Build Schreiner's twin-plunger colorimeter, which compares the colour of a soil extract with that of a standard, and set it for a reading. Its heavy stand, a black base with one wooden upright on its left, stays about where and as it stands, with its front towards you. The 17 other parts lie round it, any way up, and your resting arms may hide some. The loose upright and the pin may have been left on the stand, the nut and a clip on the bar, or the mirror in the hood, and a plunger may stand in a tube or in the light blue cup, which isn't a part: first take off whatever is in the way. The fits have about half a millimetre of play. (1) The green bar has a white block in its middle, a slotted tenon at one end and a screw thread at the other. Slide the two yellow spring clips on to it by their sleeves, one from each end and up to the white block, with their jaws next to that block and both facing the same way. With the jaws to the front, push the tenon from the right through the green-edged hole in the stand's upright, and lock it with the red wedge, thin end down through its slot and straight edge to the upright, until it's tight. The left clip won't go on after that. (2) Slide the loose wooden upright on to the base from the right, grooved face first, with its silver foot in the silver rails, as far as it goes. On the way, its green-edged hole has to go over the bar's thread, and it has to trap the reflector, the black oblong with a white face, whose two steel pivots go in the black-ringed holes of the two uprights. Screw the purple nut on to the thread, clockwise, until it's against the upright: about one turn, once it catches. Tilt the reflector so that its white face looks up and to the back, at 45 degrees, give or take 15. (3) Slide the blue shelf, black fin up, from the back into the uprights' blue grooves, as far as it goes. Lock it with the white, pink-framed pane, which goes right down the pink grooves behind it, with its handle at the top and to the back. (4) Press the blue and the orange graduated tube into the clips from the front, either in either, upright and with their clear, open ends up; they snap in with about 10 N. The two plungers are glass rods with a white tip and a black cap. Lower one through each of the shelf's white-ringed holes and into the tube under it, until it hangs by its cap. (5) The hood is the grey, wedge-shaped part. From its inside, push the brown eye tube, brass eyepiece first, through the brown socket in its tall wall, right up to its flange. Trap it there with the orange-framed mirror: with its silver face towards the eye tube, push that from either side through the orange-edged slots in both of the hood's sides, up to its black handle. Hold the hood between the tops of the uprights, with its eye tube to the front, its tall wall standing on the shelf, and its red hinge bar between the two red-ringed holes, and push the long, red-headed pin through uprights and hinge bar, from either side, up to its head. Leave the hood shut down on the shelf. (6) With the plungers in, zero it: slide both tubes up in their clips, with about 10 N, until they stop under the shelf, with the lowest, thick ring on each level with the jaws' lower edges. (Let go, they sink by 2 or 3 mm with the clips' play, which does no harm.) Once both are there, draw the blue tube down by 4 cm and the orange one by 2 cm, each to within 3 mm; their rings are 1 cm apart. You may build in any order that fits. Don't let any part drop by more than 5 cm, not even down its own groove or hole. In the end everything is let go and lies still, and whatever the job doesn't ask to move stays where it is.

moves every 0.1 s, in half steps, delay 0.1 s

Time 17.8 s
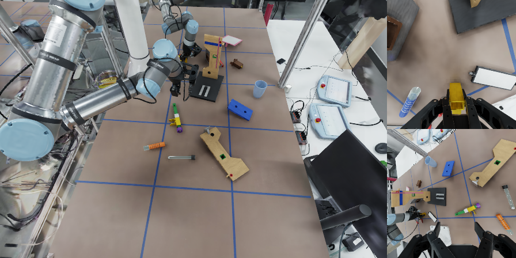C555 R488666433512589543475545414088 L485741583479597514444500417033

L501512502
L499506503
hold
hold
